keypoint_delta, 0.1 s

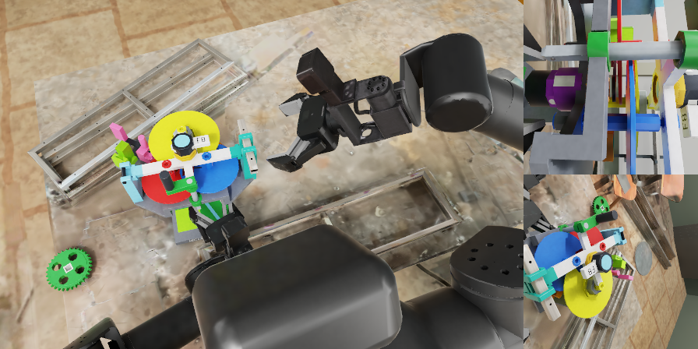R 16 550 409, -80 58 16, 20 0 98, 107. L -130 779 408, -55 -2 84, 84 0 55, 57. Camera 877, 0 86 52, 100 0 0

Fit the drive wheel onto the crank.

R500500500500500500500500500 L512501475502504503495505498
